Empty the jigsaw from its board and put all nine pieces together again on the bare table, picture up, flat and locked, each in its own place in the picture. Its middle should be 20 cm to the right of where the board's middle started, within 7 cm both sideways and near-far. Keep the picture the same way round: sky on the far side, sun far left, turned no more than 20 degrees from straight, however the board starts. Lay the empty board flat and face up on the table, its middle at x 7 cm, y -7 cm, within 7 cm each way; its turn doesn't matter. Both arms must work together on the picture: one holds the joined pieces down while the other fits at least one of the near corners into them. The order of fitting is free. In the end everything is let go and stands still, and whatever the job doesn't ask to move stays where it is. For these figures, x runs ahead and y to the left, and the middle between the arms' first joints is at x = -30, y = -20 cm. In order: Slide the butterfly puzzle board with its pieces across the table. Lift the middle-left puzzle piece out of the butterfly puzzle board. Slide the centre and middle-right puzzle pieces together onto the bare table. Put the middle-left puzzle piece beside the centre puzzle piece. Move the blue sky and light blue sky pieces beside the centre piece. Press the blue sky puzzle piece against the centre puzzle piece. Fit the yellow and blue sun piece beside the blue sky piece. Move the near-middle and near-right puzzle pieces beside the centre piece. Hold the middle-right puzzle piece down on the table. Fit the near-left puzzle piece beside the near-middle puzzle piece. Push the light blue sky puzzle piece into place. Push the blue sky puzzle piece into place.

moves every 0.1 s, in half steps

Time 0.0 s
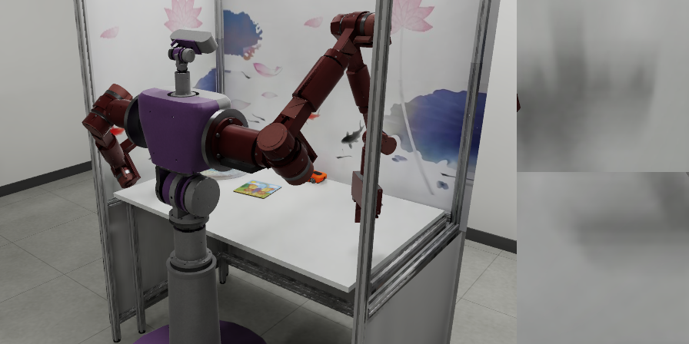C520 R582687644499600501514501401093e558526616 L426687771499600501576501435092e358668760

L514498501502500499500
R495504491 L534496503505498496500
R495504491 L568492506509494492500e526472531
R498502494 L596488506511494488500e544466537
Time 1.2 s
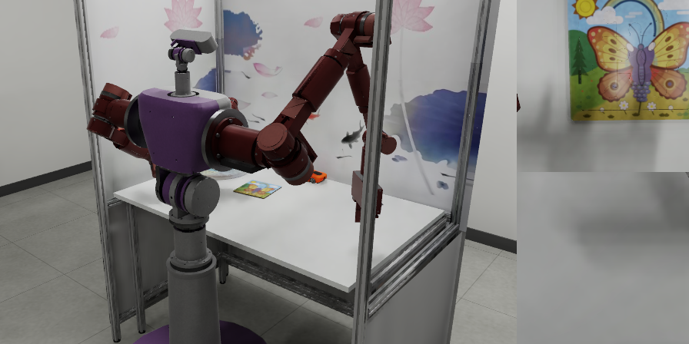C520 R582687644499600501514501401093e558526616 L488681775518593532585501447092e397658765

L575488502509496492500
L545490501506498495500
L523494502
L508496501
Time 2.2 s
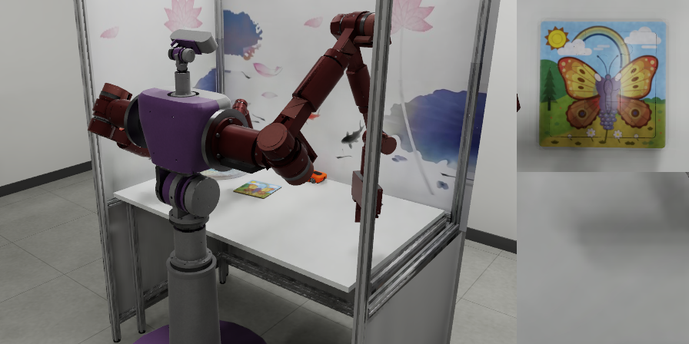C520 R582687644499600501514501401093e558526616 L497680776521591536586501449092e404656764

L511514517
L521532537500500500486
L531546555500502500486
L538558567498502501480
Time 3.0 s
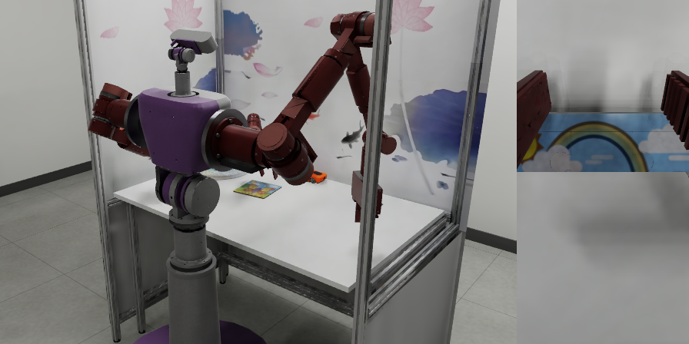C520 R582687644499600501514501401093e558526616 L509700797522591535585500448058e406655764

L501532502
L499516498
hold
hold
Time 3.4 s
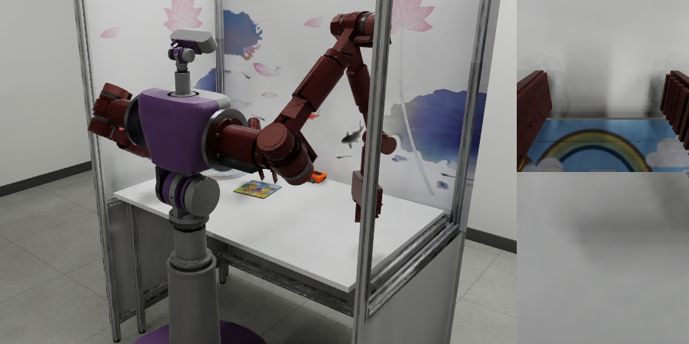C520 R582687644499600501514501401093e558526616 L509703797522591535585500447057e405656763

hold
L500504503500500500509
L498508504498500501509
L498508504500500500513
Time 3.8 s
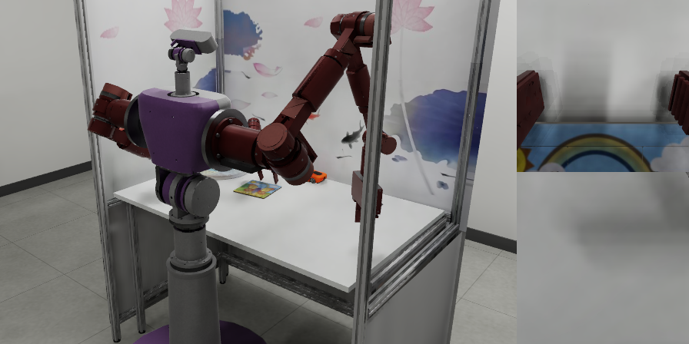C520 R582687644499600501514501401093e558526616 L509704797522591535585500448070e405656763

L498508504500498500510
L498506501
hold
L495500491
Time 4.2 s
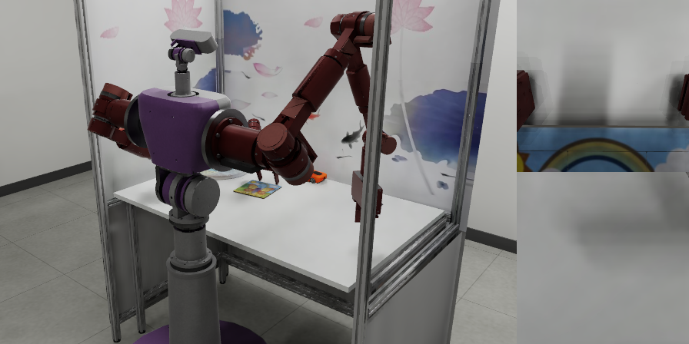C520 R582687644499600501514501401093e558526616 L509705797521591535585500448076e405657763

L492500484
L482500466
L473500449500502500500
L467502439
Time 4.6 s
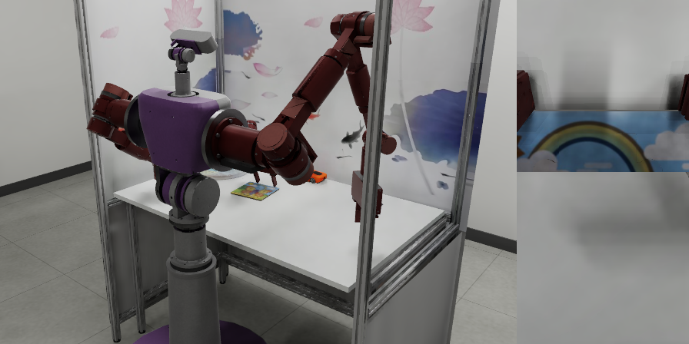C520 R582687644499600501514501401093e558526616 L506705790522591535585499447076e402659762

L465502433
R497500513 L465502430
R492500525 L463502431500504500500
R482500554 L463502431
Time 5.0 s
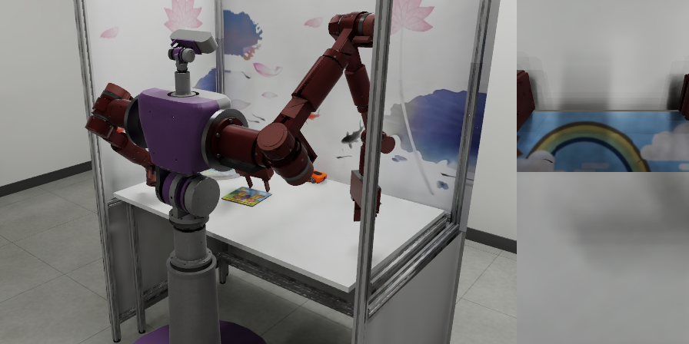C520 R581687648499600501514501401093e556527619 L498705773523591534584499446076e396666758

R476500580 L463502431
R461500600500498500489 L465502433
R448500609500498500489 L466502435
R436502601500500500476 L474502454
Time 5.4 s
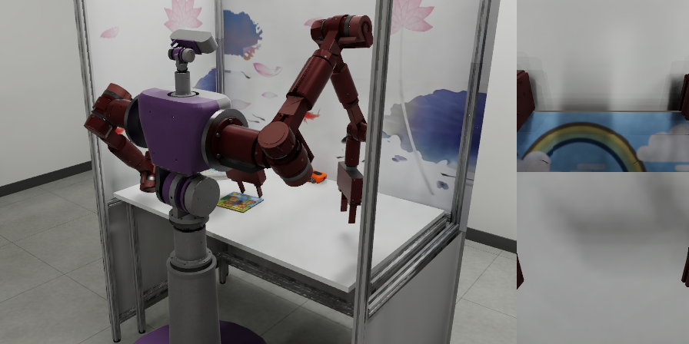C520 R573686667499600501514501401084e547530630 L491705761523591534584499446076e393670755

R432500593499500498479 L486500470
R428500589500500500476 L495488488
R428502589501500502480e461520535 L501474502
R415508579502512509482e485520526 L489474499497524515490
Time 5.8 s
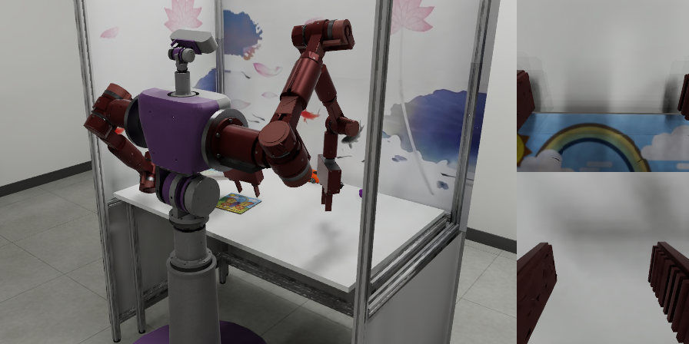C520 R557687687498600502512502401048e534535640 L488703758522591535585500447076e392670755

R400510573504524517487 L474478493495544528490
R393512569504532523489 L461484488491558536482e512468529
R391516566505534525492 L453490487492568543485
R395514567506534523491e521526519 L452492486490570545481
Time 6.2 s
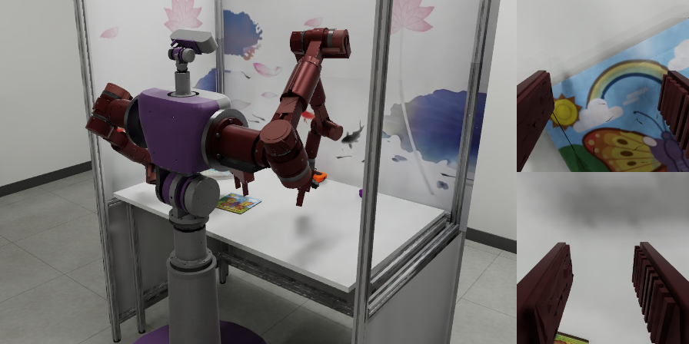C520 R532690704481598508485505401029e534541646 L480699754506598521544516411050e396662761

R392514567505534525493e527530519 L453490487490570545484
R389514567505536525491 L453490487492568546480
R392516564505536525492 L453490487492568546483
R395516565505534525491e525542524 L450490487489570546480
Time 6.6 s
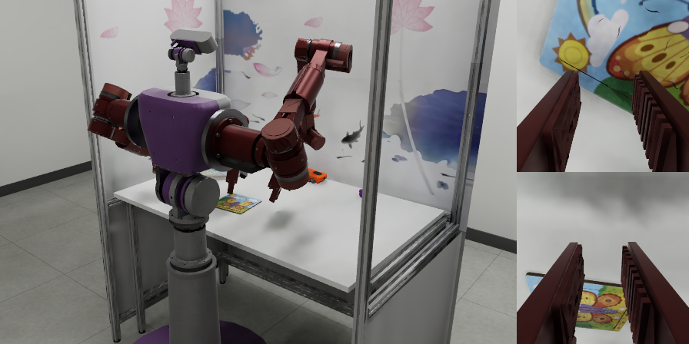C520 R509693718467592519458504409017e537548651 L468698752480597517485514402021e402653766

R400514561504532523493e528546524 L453492487490568545484e532446523
R419524550503520516500 L461500491492556538490e526446522
R442534540502510509500 L468504496494546531493
R461530525 L483516499499524514500
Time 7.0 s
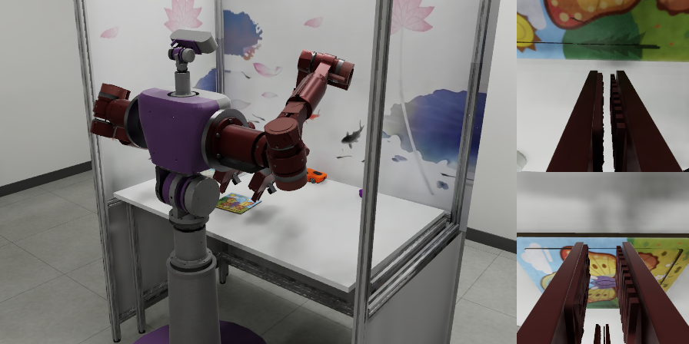C520 R493698729461588526446501416013e539557656 L461698750464590523447500416003e408645769

R476524515 L496526498
R490514506 L500518500e501482510
R498502501e508506501 L500504500e503478510
Re510502499
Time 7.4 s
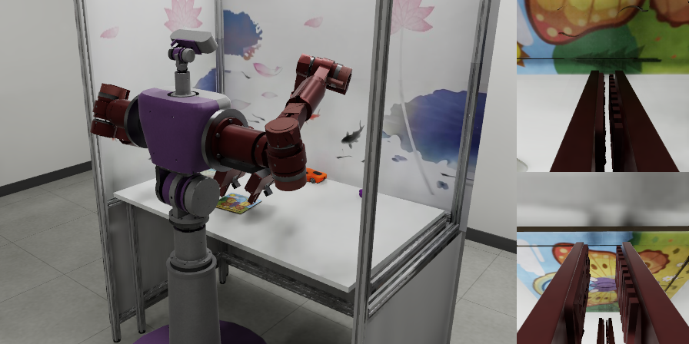C520 R491700730461588526446501416013e539560658 L461701749464590524445500416002e408643770

hold
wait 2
R498502501
R498504501
R498504501
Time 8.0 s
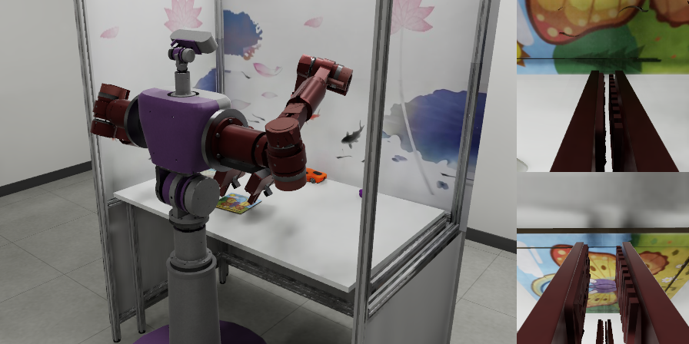C520 R491700730460588526446500416013e539560658 L461701749464590524445500416002e408643770

R498504501
R497504503
R497506503e517512501
R498504501e521512500
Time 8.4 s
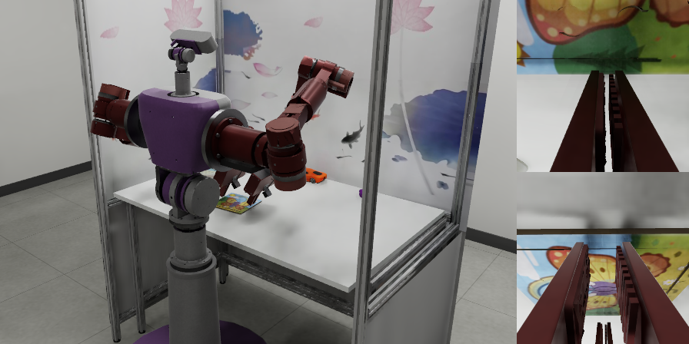C520 R490702730460588526446500416013e540562658 L461701749464590524445500416002e408643770

R497504503
R498504501
R498502501
R498504501
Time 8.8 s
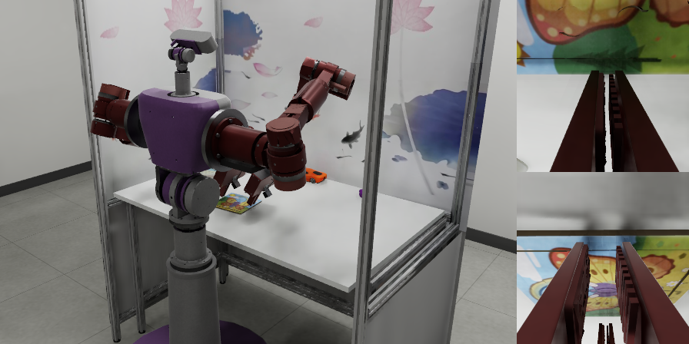C520 R490702731460588526445500416013e542563658 L461701749464590524445500416002e408643770

R498504501
R497504503e514510501
R497504503e516512500
R498504501
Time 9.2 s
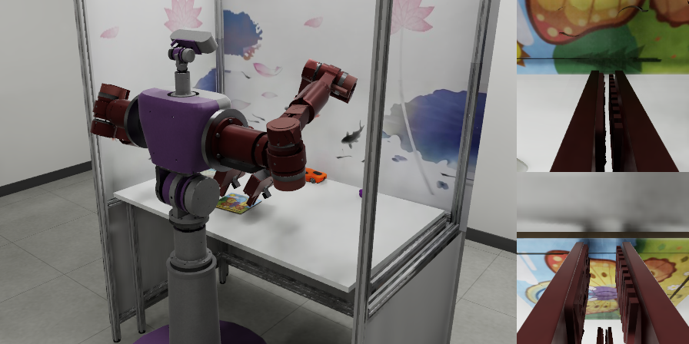C520 R490703731460588526446500416013e543564659 L461701749464590524445500416002e408643770

R498504501
R498504501
R498504501
R498504501
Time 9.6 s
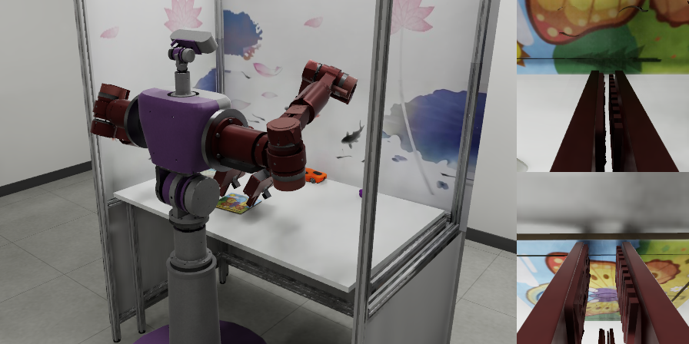C520 R490703732460588526445500416013e543565659 L461701749464590524445500416002e408643770

R500504500
R500504500e516510500
R500504500e517512499
R500500500
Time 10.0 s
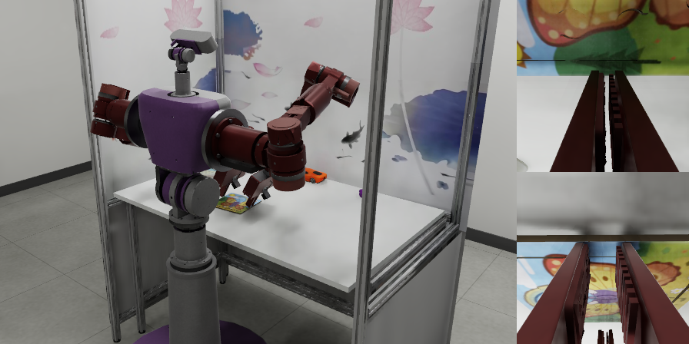C520 R489704732460588526446500416013e545566659 L461701749464590524445500416002e408643770

hold
hold
hold
R500502500
R498504501
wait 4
L497506503
L495510507
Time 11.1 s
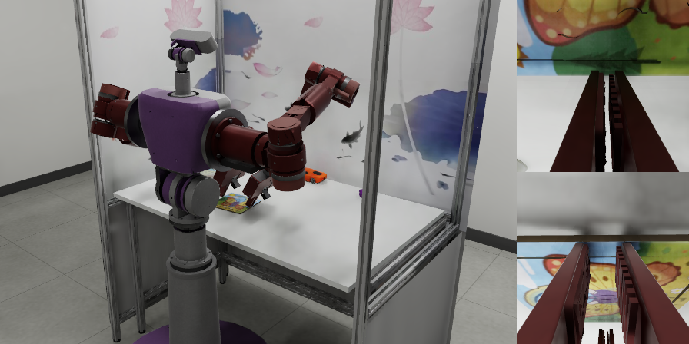C520 R489704732460588526445500416013e546567659 L460701750464590524445500416002e407644770

L495512507
L495512507e496482511
L495510507e497478513
L495508507
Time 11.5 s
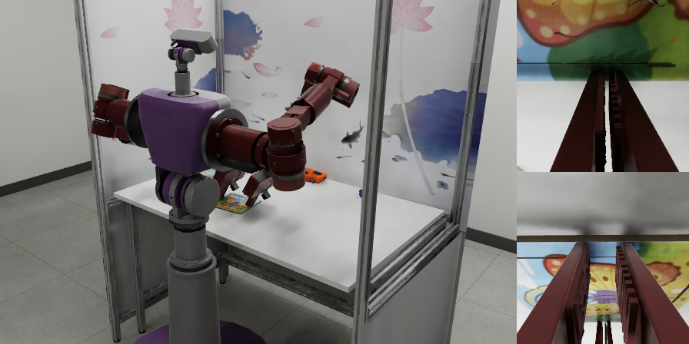C520 R489704732460588526445500416013e546567659 L459704751464590524445500416002e406642772

L497506503
L500504500
hold
L500502500e502486506
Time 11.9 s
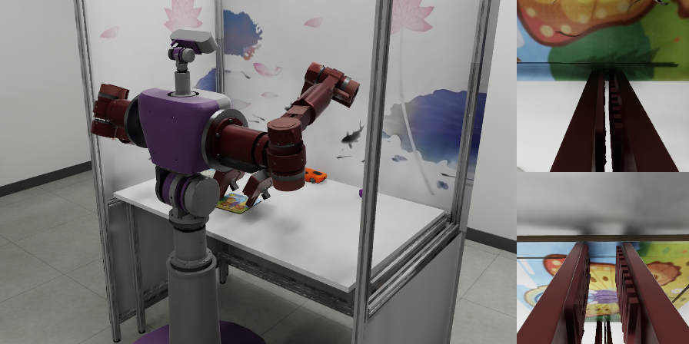C520 R489704732460588526445500416013e546567659 L459704751464590524445500416002e406641772

Le504484507
L502500499
L505502496
L503502497
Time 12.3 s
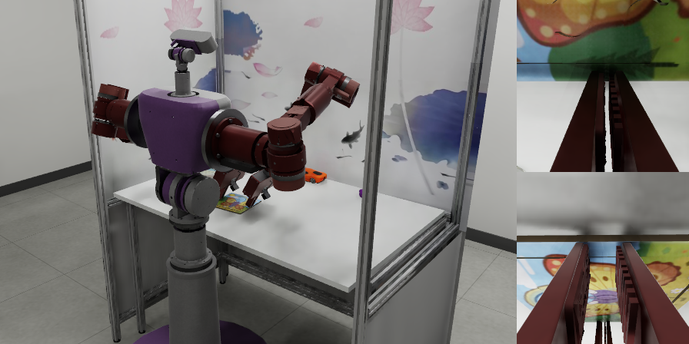C520 R489704732460588526445500416013e546567659 L459704751464590524445500417002e406639773

L503500497
L505500496
L505502496
Le507488502
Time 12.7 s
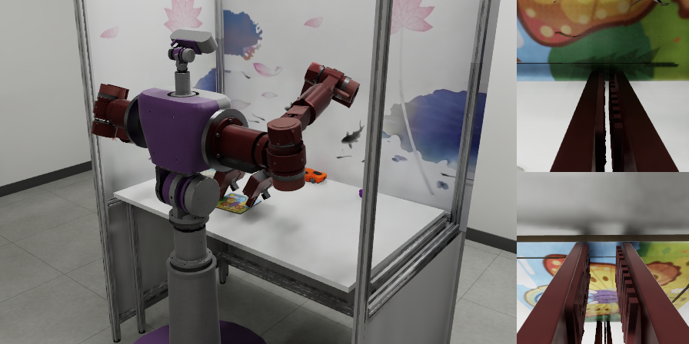C520 R489704732460588526445500416013e546567659 L459704751463590524445500416002e406639773

L503500497e508486504
L506500498
L506502498
L506500495
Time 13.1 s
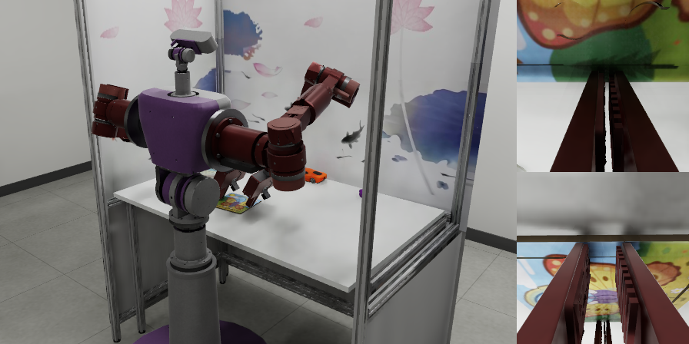C520 R489704732460588526445500416013e546567659 L460704751463590524445500416002e408638773

L505500496
L505502496
L505502496
L505500496
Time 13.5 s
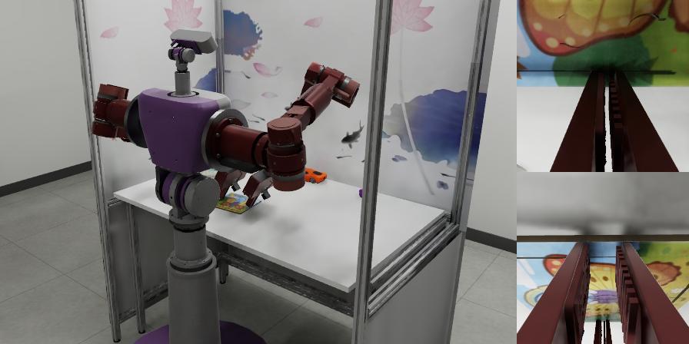C520 R489704732460588526445500416013e546567659 L460704751463590524445500416002e408638773

L506500498
L506502498
L502500499
hold
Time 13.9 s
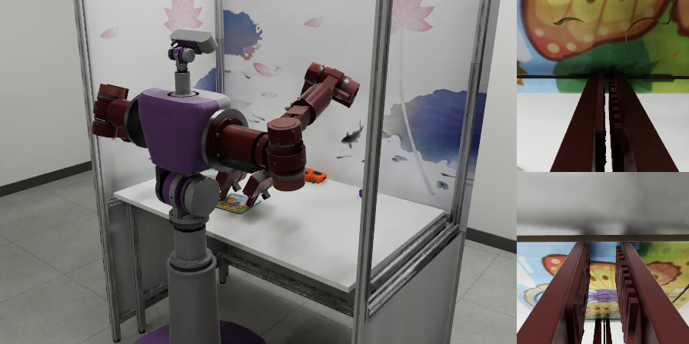C520 R489704732460588526445500416013e546567659 L461704750463590524446500416002e409638773

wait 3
L502502499
hold
hold
L503498497
L507496496
L506496498
L505496496
L503492497
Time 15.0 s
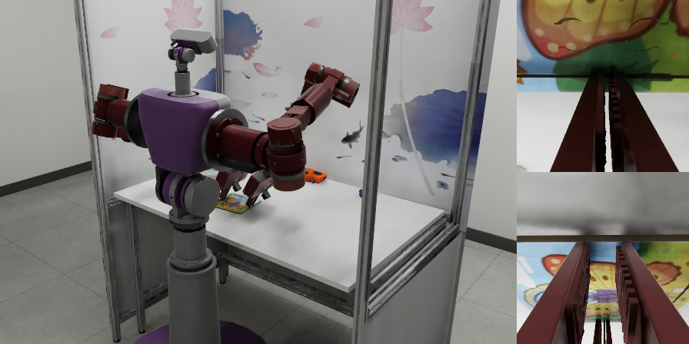C520 R489704732460588526445500416013e546567659 L461704750462589524446500416002e410637772

L503490497
L503492497
L503492497
L503490497e507484505
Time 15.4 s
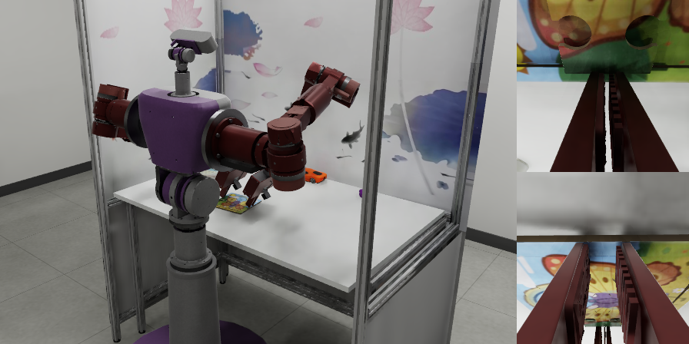C520 R489704732460588526445500416013e546567659 L461702750462589524446500416002e410637772

L503490497e507482505
L504490499
L504492499
L504492499
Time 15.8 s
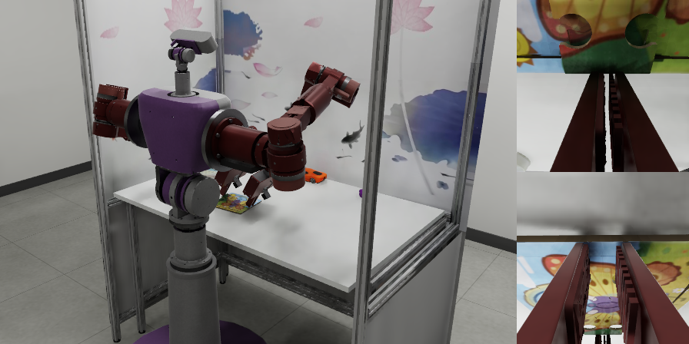C520 R489704732460588526445500416013e546567659 L462700750462589524446500416002e411634773

L503490497
L505490496
L505492496
L503496497
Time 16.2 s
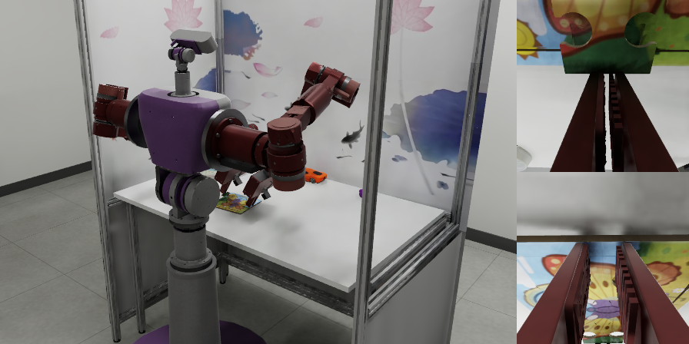C520 R489704732460588526445500416013e546567659 L462698750462589524446500416002e412633773

Le503488503
Le503488503
hold
hold
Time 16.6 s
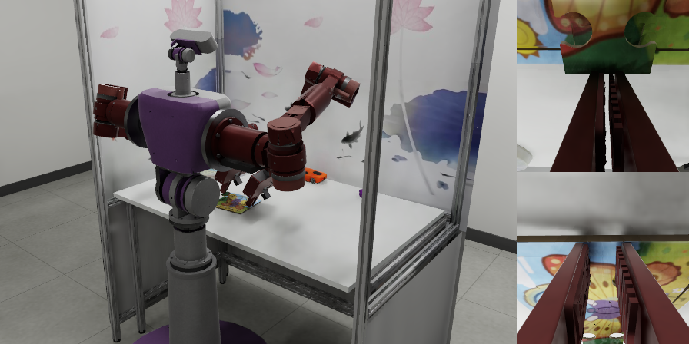C520 R489704732460588526445500416013e546567659 L462697750462589525446500416002e412632774

hold
L505502506
L507504512
L509502514
L509502514
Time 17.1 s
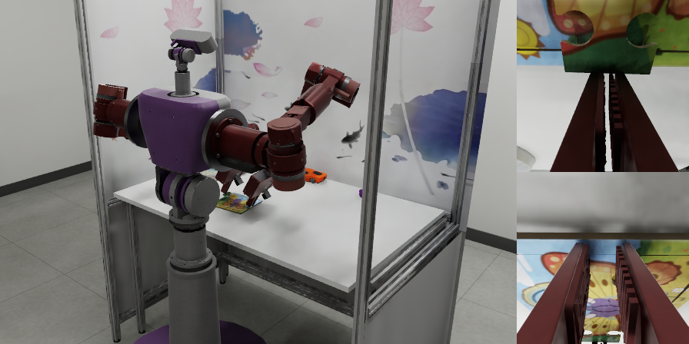C520 R490704732460588527445500417013e546567659 L463698751462590524445499416002e412631774

L509500511
L511500509
L509502511
L506504513
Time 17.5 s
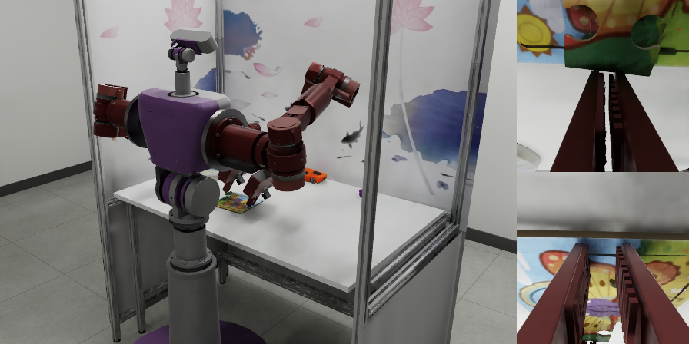C520 R490704733460588527445501417013e546567659 L465698753462589524445499416002e412631774

L502510506
L500516500
L497516500
L498516501
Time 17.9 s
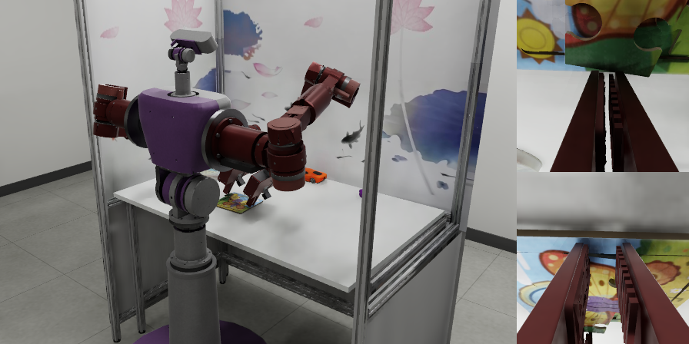C520 R490704733460588527445501417013e546567659 L465701755463590524446500416002e411631774

L498514501
L496512501
L495508504
L493502504
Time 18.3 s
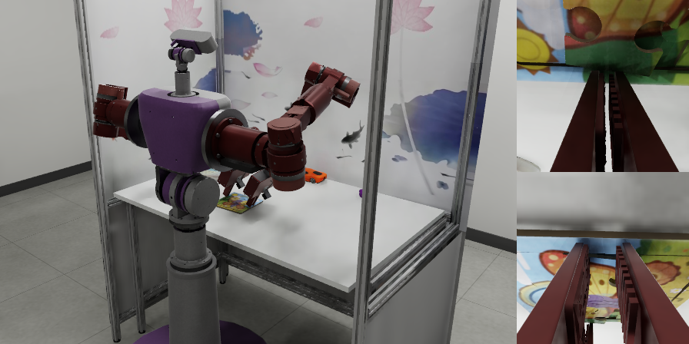C520 R490704733460588527445501417013e546567659 L465703755463590524445500416002e411632774

L491500505
L492500506
L495500504
hold
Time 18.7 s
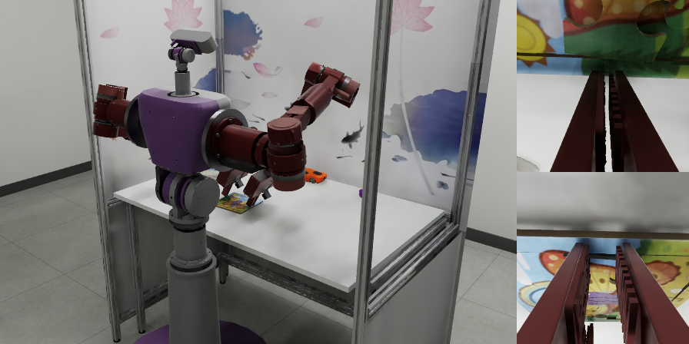C520 R490704733460588527445501417013e546566659 L463703756463590524446500416002e409632775

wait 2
R499488498 L505486496497502500505
R499474498 L508472494496502495505
R530472498497498500500 L532482470484510477523
R563474497496498501500 L556496448469518463523
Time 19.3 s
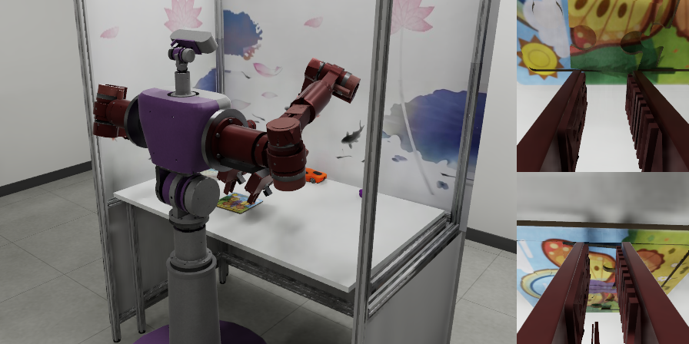C520 R493700731460588525446499416013e547564657 L469700751475595517440499420022e406632776

R596482496494496502500e550496479 L561500441467520460525
R620490496491496502500 L562504440468520459520
R625494494491496502500 L542514460481510474508
R625494497491496502500 L520526480494502492500
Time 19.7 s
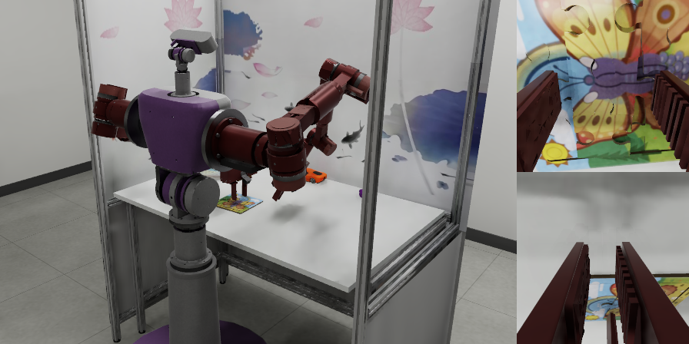C520 R514697731458589519449494414013e556563653 L479701741499600500432500427047e398637777

R625494497491496502500 L506516492
R624492495491494502500 L502504499e500512494
R608494495491496502500 Le500510494
R594496497493498501500
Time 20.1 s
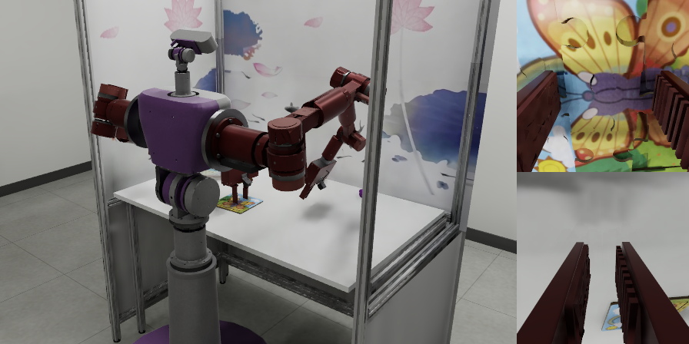C520 R542695730456589511452487413013e564570651 L480703740500600499432499427048e398639776

R563498497
R536500499
R517500499
hold
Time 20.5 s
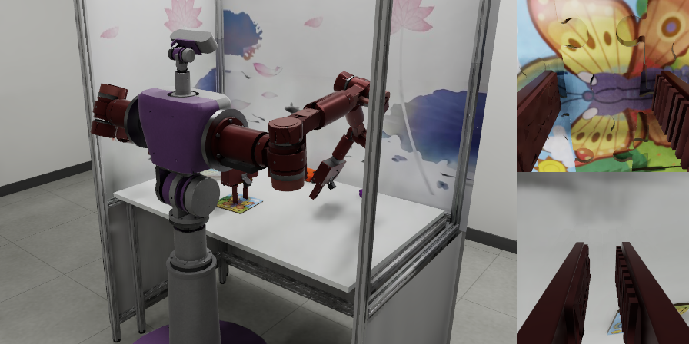C520 R550695730456589510452486413013e567573650 L480703740500600499432499427048e398639776

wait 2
L502500499
L503500497
L503502497
L504502499
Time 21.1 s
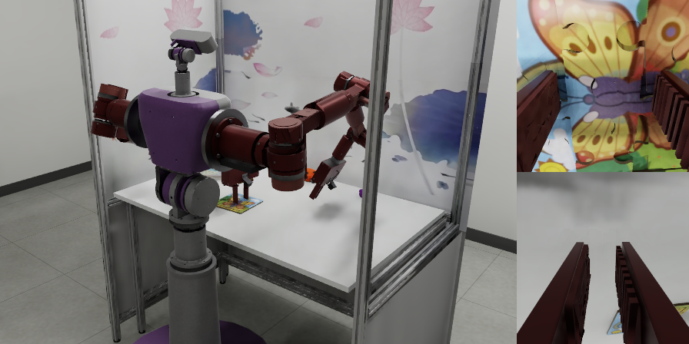C520 R550695730456589510452486413013e567573650 L480703740500600499432499427048e398639776

L503502497
L503502497
L503502497500498500500
L505500496
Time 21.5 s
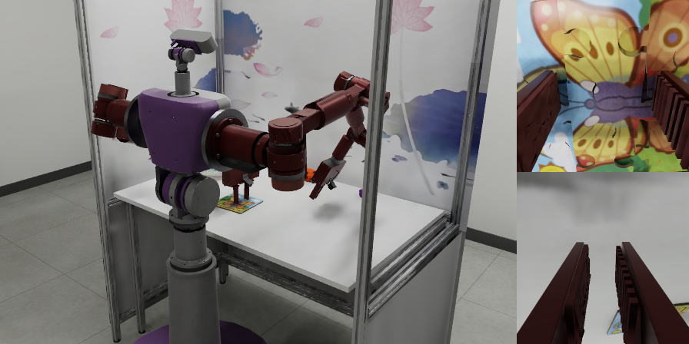C520 R550695730456589510452486413013e567573650 L481703740500600500432499427048e399639776

L505500496
L504502499
L503504500
L500504500
